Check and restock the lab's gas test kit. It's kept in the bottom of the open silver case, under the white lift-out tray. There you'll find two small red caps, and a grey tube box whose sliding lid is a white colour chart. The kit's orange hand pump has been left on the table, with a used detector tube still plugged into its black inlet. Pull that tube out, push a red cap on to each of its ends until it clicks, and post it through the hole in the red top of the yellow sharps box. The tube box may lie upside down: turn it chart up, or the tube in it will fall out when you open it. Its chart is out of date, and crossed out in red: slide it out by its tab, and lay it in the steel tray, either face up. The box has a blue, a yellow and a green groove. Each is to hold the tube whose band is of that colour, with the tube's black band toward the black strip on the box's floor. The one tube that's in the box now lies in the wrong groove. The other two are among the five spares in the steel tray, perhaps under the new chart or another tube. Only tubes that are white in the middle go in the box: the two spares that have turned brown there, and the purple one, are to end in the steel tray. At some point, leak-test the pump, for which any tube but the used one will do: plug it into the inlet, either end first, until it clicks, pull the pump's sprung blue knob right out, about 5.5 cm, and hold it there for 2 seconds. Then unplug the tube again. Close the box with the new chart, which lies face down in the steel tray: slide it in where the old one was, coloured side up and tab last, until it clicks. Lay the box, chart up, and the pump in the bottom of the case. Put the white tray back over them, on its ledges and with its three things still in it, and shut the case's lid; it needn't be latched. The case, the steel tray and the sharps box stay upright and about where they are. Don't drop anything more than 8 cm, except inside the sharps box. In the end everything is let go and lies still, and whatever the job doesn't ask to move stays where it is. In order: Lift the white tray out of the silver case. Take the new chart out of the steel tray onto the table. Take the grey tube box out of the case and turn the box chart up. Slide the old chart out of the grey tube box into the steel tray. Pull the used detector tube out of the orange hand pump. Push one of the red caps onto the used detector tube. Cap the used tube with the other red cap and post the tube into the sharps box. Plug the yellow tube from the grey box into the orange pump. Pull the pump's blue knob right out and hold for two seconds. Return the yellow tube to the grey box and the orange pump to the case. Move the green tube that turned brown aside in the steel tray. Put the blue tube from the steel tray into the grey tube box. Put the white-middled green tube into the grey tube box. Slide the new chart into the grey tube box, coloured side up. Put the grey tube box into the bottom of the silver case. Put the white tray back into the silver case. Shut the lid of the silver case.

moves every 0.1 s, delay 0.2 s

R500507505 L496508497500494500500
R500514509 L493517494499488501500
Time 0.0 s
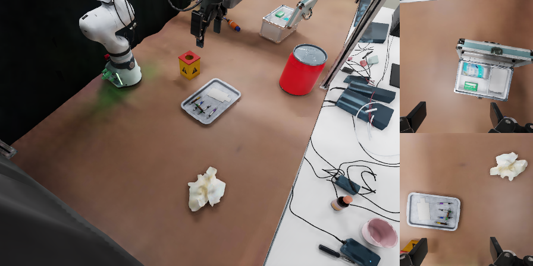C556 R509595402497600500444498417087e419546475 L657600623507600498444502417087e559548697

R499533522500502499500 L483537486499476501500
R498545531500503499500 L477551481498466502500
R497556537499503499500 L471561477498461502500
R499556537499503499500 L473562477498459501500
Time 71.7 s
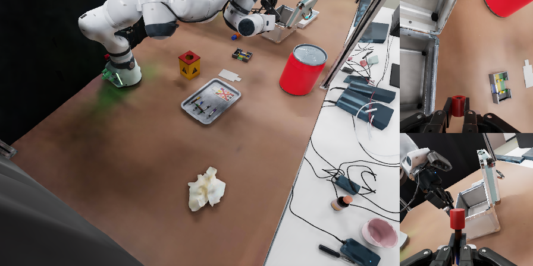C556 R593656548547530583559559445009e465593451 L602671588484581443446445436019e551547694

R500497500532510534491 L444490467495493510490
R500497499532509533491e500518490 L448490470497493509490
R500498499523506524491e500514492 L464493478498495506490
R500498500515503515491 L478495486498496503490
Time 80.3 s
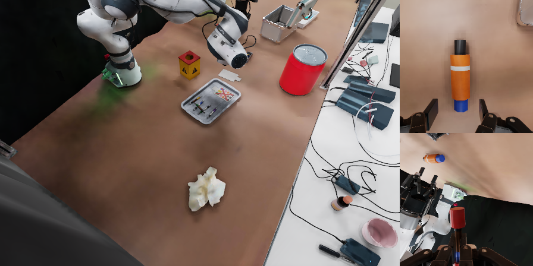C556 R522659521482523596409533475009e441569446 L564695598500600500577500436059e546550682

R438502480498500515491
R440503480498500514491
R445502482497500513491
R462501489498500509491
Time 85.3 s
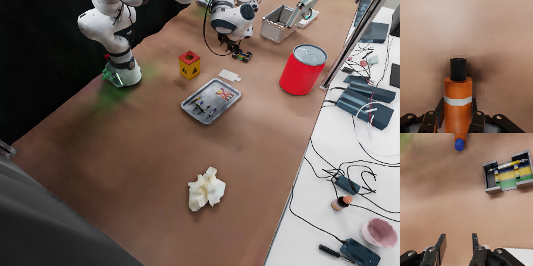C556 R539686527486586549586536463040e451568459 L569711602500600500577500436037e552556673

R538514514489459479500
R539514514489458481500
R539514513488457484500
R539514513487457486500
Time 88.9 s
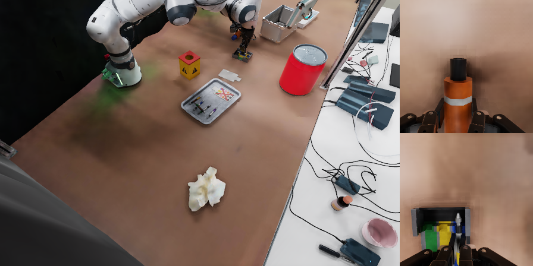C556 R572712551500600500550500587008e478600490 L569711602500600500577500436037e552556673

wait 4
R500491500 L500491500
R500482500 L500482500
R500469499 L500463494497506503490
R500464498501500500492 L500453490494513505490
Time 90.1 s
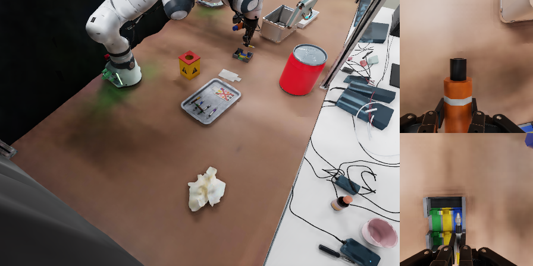C556 R577695548505600505553493585008e475593487 L569694596491599488560496420037e549549685

R524466488510505493492 L501483478486519507490
R514478490507503495492 L499486482486517505490
R525467482510505492492 L499485479484519505490
R512482494506503495492 L499487482486517504490
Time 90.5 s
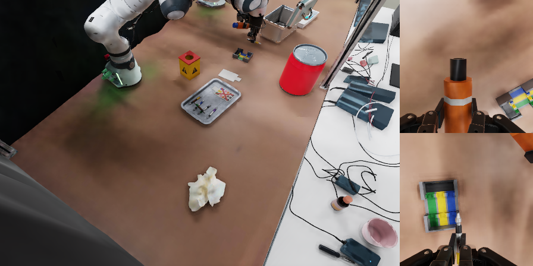C556 R585685544514598515556480580008e473589480 L570688588479594474538484409037e551549685

R524468488510504493492 L501484477483518504490
R511482493506502497492 L500488482485515502490
R523469485510504493492 L500484477481517503490
R512482494507503496492 L500487483485515502490
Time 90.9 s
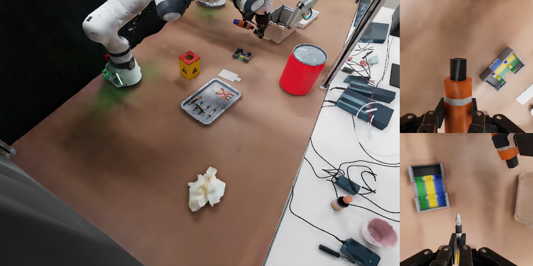C556 R594675540523594526558466573008e472588474 L570683581467586461515464408037e555550686

R512482494506502496492 L502483476479516502490
R502495499 L501489483483513499490
R508489498504501497492 L500482475477516500490
R505493497503501499492 L500487484484512499490
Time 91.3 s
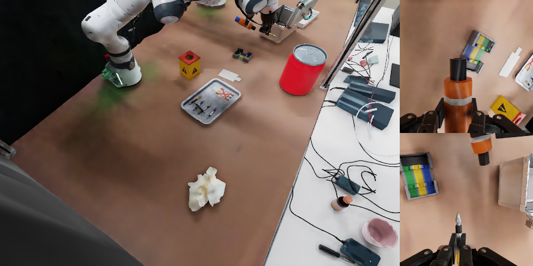C556 R598668537529590532559457568008e471588470 L571677573456574449495441419037e559552686

R502496497 L503480475476513500490
R498500502 L501479471467519496490
R499498503 L501477469469515498490
L505487480479509498490
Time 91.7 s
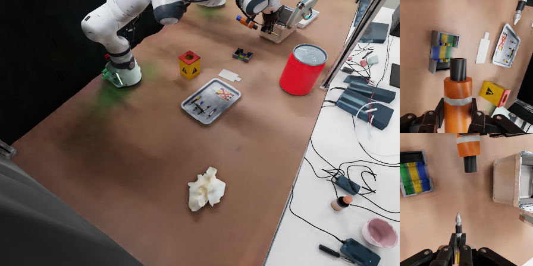C556 R600667537530589534559455567008e471588469 L570669563445556438475418449037e566554685

L499494492491504498490
L497496496
hold
hold
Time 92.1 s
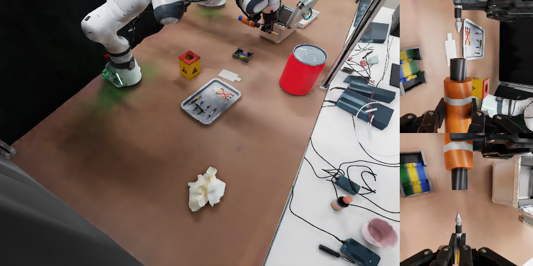C556 R600667537530589534559455567008e471588470 L572666559441545433470411466036e572558684

hold
R496500504
R493500509
R491500512
R491500511
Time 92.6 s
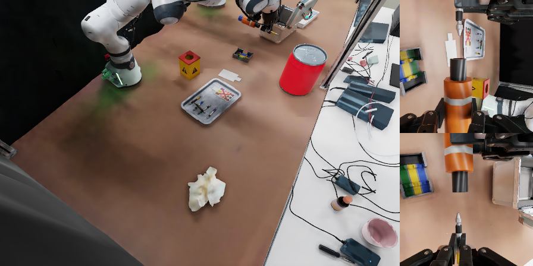C556 R598667538529589534559455567008e470587470 L572666559441545433470411466037e572558684

R493500508
R494500506
R495500504
R494500505
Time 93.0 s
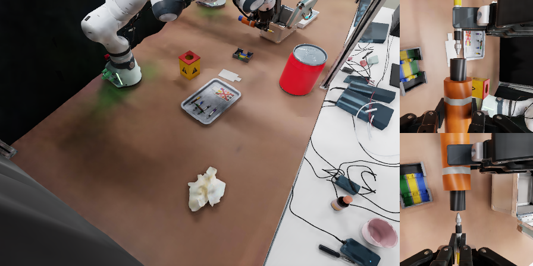C556 R595667542529589534559455567008e469585470 L572666559441545433470411466036e572558684

R493500506
R491500508
R490500509
R489500509
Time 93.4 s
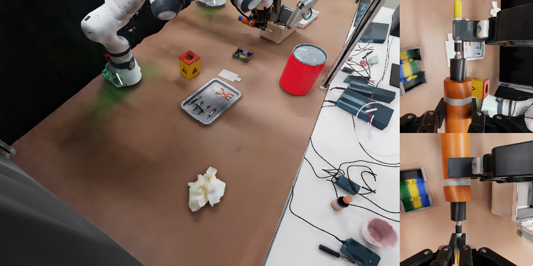C556 R592667545530589534559455567008e468583470 L572666559441545433470411466036e572558684

R490500508
R491500508
R494500506 L502500499
R496501506 L504500498
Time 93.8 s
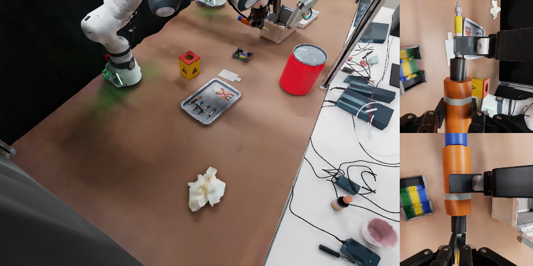C556 R588666547530589534559455567008e466580470 L571666559440545434470411466036e572558684

R497501506 L504500498
R497501506 L504500498
R497501506 L504500498
R497501506 L504500498
R497501506 L504500498
R497501506 L504500498
R497501506 L504500498
R497501506 L504500498
R497501506 L504500498
R497501506 L504500498
R497501506 L504500498
R497501506 L504500498
R497501506 L504500498
R500501503 L504500498
R503501500 L504500498
R503501501500499500538 L504500498
R500502502500499501538
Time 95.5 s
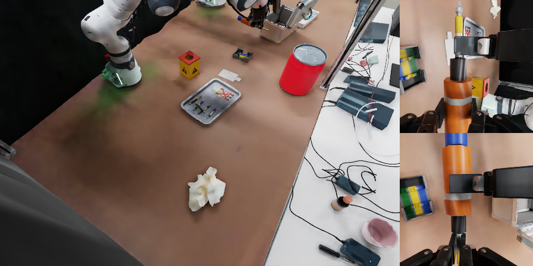C556 R589666547531589534559454566008e466580470 L571666559441545433470411466036e572558684

R499502502500500501536
R501500502501500500527 L497500501
R498492499500500500517 L497500501
R496485496500500500507 L498500501
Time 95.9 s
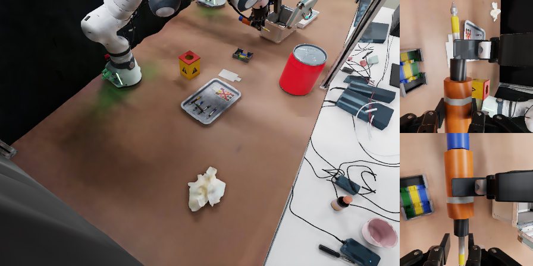C556 R589667547530589534559455567039e466580470 L572666558441545433470411466036e572558684

R486467489
R478455486
R462465506
R451483528
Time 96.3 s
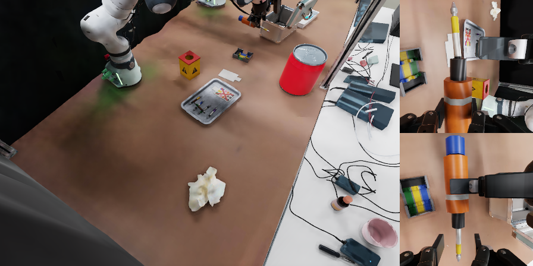C556 R585655544530589534559455567046e461574469 L572666558441545433470411466036e572558684

R447501547
R451501543
R467512536
R480524533
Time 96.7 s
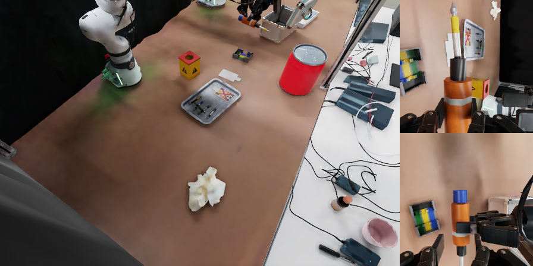C556 R564651559530589534559455567046e452564472 L572666558441545433470411466036e572558684

R499530521
R508526512
R513519504
R510517506
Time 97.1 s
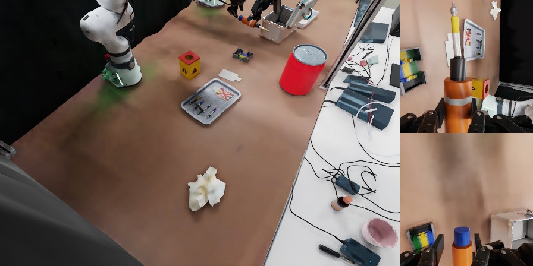C556 R560661569529589534559455567046e453563477 L572666558441545433470411466036e572558684

R507514507
R507513505
R505507502
R503503501
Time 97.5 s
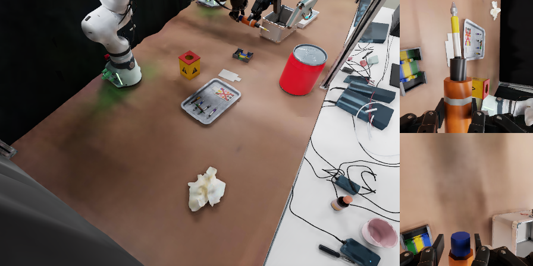C556 R562667571529589534559455567046e458567478 L572666559441545433470411466036e572558684

R502499500500500499460
R501499500500500499460
R501500500500500500460
R501500500500500500467
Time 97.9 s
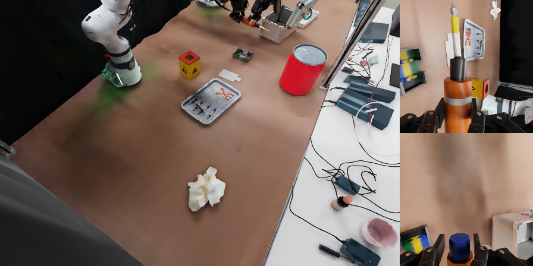C556 R563668571530589534559455567033e459568479 L572666559441545433470411466036e572558684

R500500499500500500471
R500500499500500500471
R495500504500500500471
R490500508
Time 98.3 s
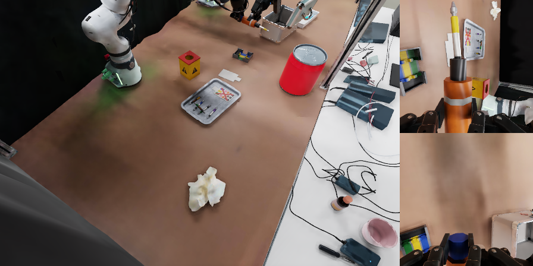C556 R563668571530589534559455567029e458568479 L572666559441545433470411466037e572558684

R483500515
R479500520 L503500499
R478500520 L503500499
R479500519 L502500498
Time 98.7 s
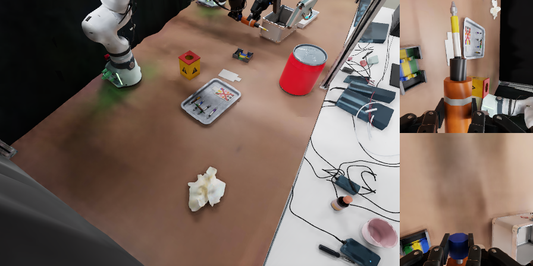C556 R558668576530589534559455567029e457566481 L571666559440545434470411466036e572558684

R482500516 L501500499
R483501515 L501501499
R490501509
R493501507 L502501499
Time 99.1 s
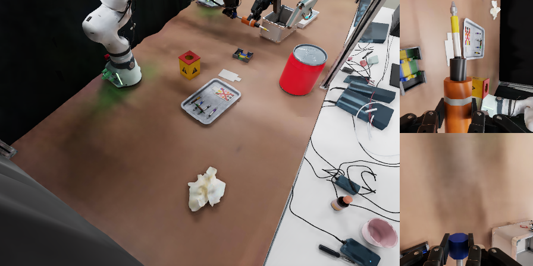C556 R552667581530589533559455567029e455564483 L571665559440545434470411466036e572558684

R495500506 L504500499
R495500507 L504500499
R494500507 L504500499
R494500507 L504500499
R494500507 L504500499
R494500507 L503500499
R494500507 L503500499
R494500507 L503500499
R494500507 L504500499
R494500507 L503500499
R494500507 L503500499
R494500507 L503500499
R494500507 L504500499
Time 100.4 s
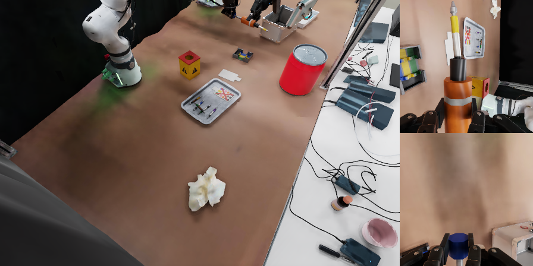C556 R552668581530589533559455567029e455564484 L571666559440545434470411466036e572558684

R494500507 L503500499
R494500507 L503500499
R494500507 L503500499
R494500507 L503500499
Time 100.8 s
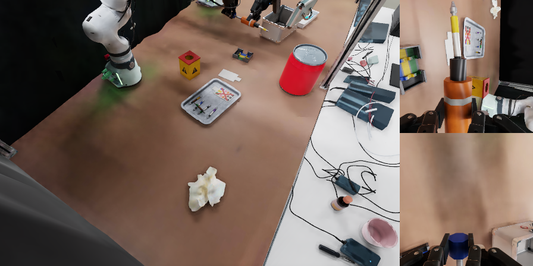C556 R552668581530589533559455567029e455564484 L571666559440545434470411466036e572558684

R494500507 L503500499
R494500507 L503500499
R494500507 L503500499
R494500507 L503500499
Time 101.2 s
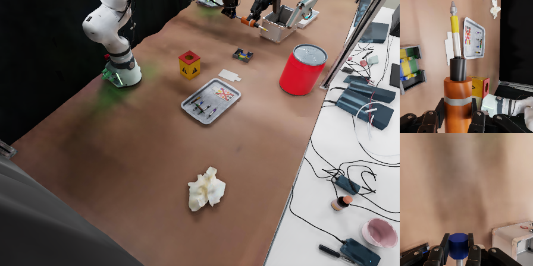C556 R552668581530589533559455567029e455564484 L571666559440545434470411466036e572558684

R494500507 L503500499
R494500507 L503500499
R494500507 L503500499
R494500507 L503500499
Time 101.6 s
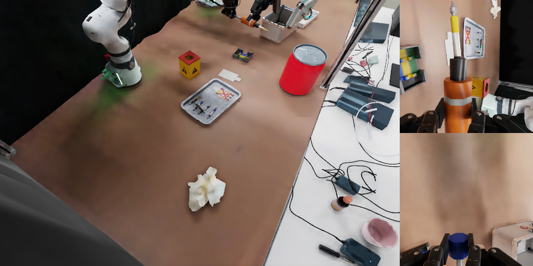C556 R552668581530589533559455567029e455564484 L571666559440545434470411466036e572558684

R494500507 L503500499
R494500507 L503500499
R494500507 L503500499
R494500507 L503500499
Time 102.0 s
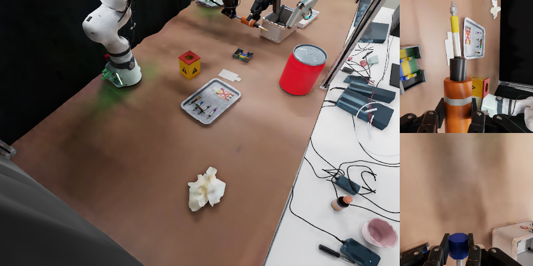C556 R552668581530589533559455567029e455564484 L571666559440545434470411466036e572558684

R494500507 L503500499
R494500507 L503500499
R494500507 L503500499
R494500507 L503500499
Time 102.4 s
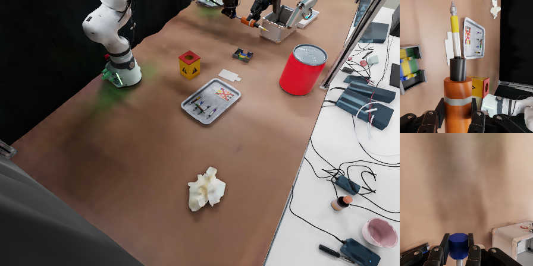C556 R552668581530589533559455567029e455564484 L571666559440545434470411466036e572558684

R501500500 L503500499
R508500494 L503500499
R518500486 L503500499
R521501483
R518501485
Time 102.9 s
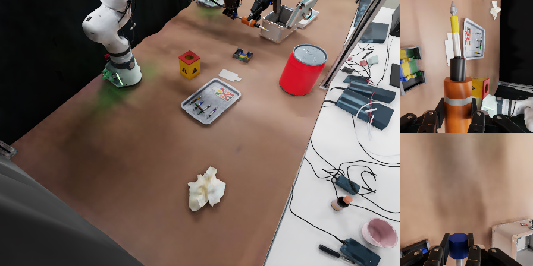C556 R556667577531589533559455567029e456565482 L571666559441545433470411466036e572558684

R514500488
R505500496501499501517
R499500502501500501517
R496501503500500501517 L497501501
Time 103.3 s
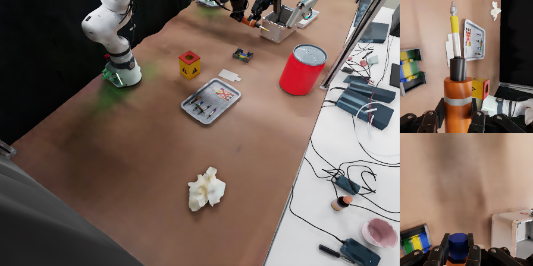C556 R563667571531589534558454567029e459568479 L573666558441545433470411466036e572558684

R498500502500500500511 L496500501
R498492498 L497500501
R496485495 L498500500
R490468486
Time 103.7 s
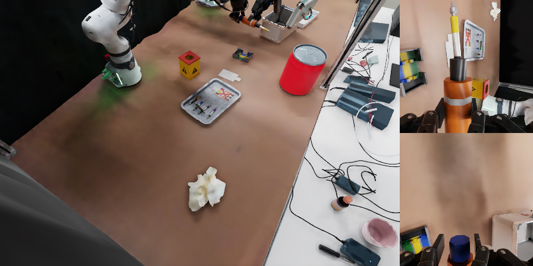C556 R563667571530589534559455567045e457567478 L572666558441545433470411466036e572558684

R486457480
R506464466
R526480459
R544496457
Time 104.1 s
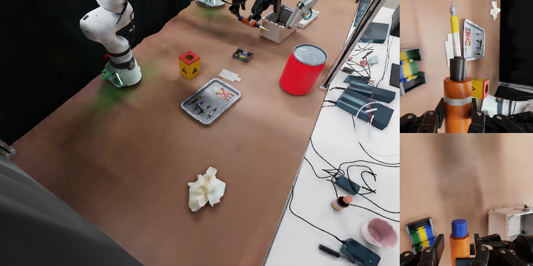C556 R561652563531589533559455567045e452563473 L572666558441545433470411466036e572558684

R547501460
R544506469500499501488
R542511475500499500488
R528516490500499500490
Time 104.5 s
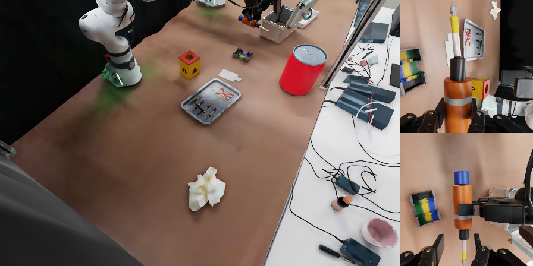C556 R579652545530589534559455567044e456569468 L572666558441545433470411466036e572558684

R515516501
R503508507
R503501502
R502499498
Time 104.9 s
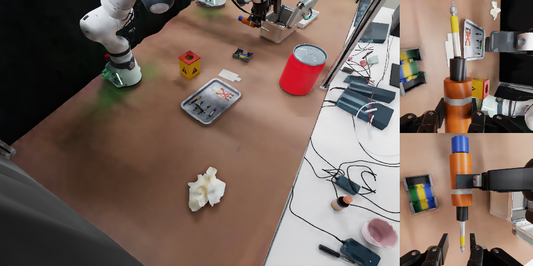C556 R587658543529589534559455567033e462576467 L572666558441545433470411466036e572558684

hold
hold
hold
hold
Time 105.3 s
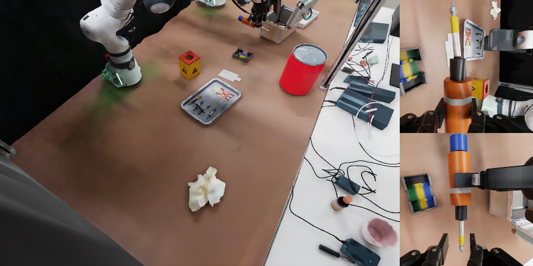C556 R587658543530589534559455567033e464578468 L572666558441545433470411466036e572558684

hold
R503508503502499503492
R506516506505499505492
R508518508505499505494
R507515506503499503500
R504510506
R504510506
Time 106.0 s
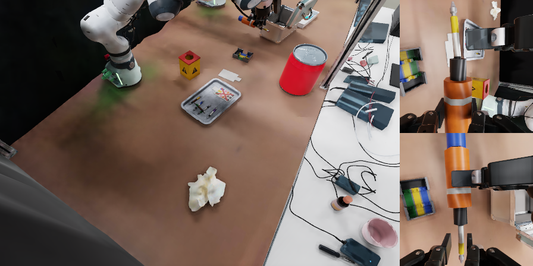C556 R590665545524589539561455565025e467583468 L572666558441545433470411466036e572558684

R503507503
R501501501
R500498499500500500474
R499499499500500500474
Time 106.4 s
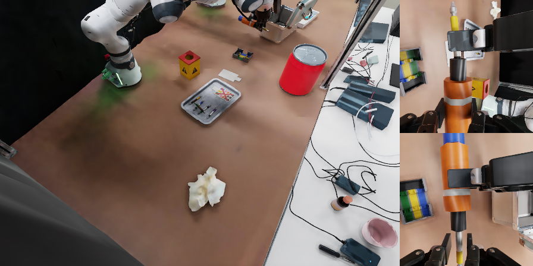C556 R591667547523589540561455565025e469586469 L572666558441545433470411466036e572558684

R499500500500500500476
R499500500500500500487
R500500500500500500491
R500499500500500500491
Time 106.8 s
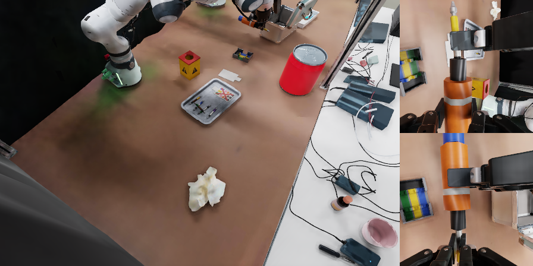C556 R591667546523589540561455565009e469586469 L572666558441545433470411466036e572558684

R504500497500500500491
R507500494
R511501490
R514502487 L498501501
R518502485
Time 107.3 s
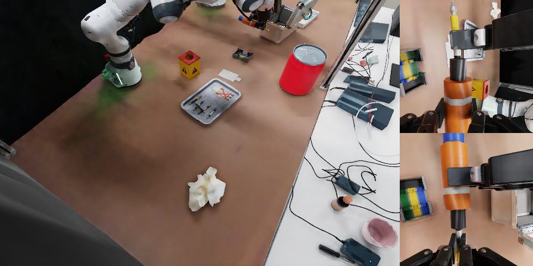C556 R592667545523589540561455565009e470587469 L572665558441545433470411466036e572558684

R519502486
R520501486
R518501486
R510501493
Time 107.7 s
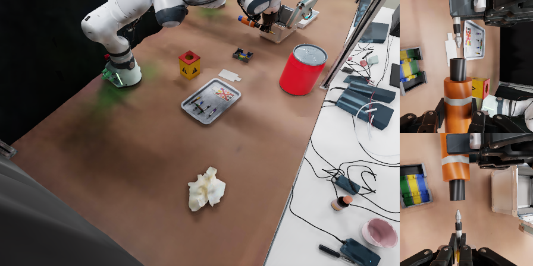C556 R600668538524589539561455565009e472591470 L572666558441545433470411466036e572558684

R504500499
hold
hold
hold
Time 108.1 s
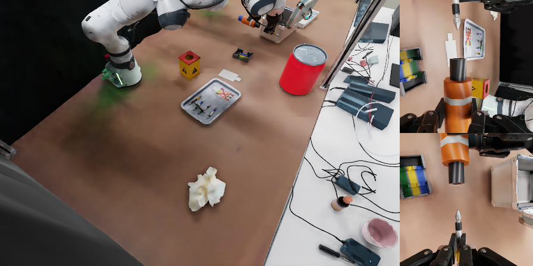C556 R602668536523589540560455566009e473594471 L572666558441545433470411466036e572558684

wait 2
R498493497 L507501505502500498490
R495485493 L514501511504500496490
R477504499492497503491 L531502524510500491490
R461530508485494506491 L541503534514501488490
R456552520481492508491 L550505541516501485490
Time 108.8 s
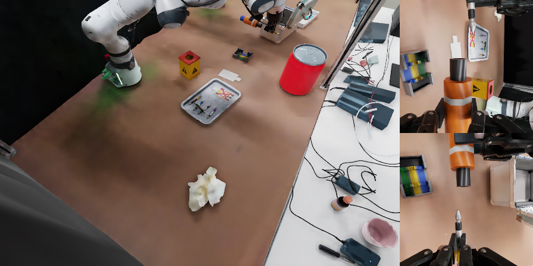C556 R599665534521591537560458568009e473591472 L578667563444553436465415461036e570556685

R460553519481492508491 L551506542517501485490
R462549514482493508491 L553507542518501485490
R463545514483493508491 L553505541518501484490
R473533509488495506491 L553505541517501485490
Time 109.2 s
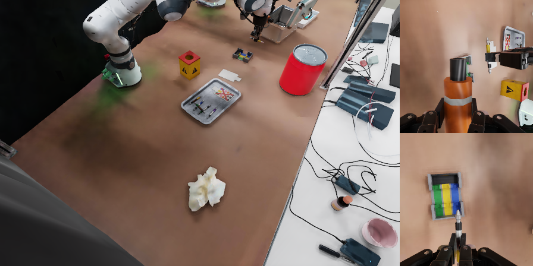C556 R580687542506599512554486583009e473589479 L600669580458577452447436444036e566553689

R485521506493497503491 L553506542517501485490
R497508499 L550505539517501485490
R499503498 L548504536516500486490
L530507522510500491490
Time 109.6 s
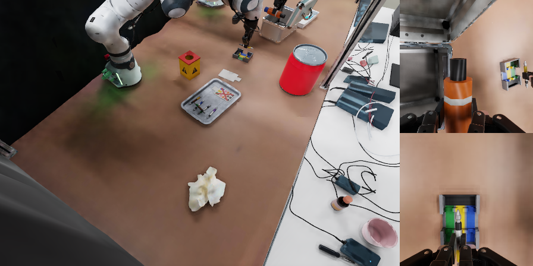C556 R572697545500600500550500587009e474590486 L623672597476593474435464433036e566552691

L516512512505500496490
L504509502
L502502500
L500497500
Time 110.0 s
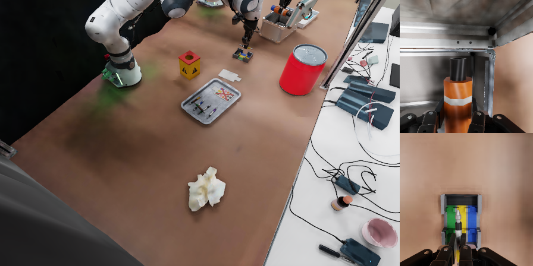C556 R572697545500600500550500587009e475590485 L631676604483597483433476430036e567553690

L499498500
hold
hold
hold
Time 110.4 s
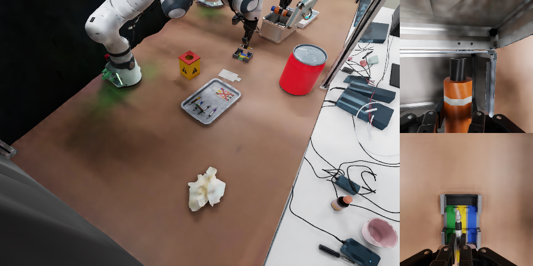C556 R572697545500600500550500587009e475590485 L631675603484597483433476430036e568553690

hold
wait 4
R498506501 L501509500
R497513502500501501491 L501517500
R495522503499502501491 L501536499
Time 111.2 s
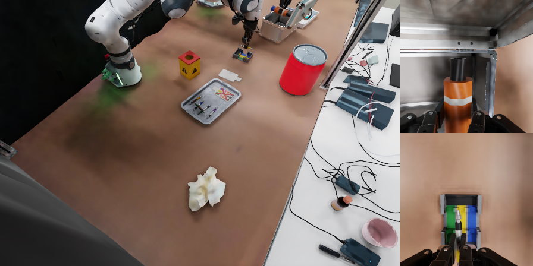C556 R572697545500600500550500587009e475591485 L631675604484597483433477430036e569554689

R496525503 L501548498
R498520504 L502553499
R499514502 L502550499
R501510499 L501534498
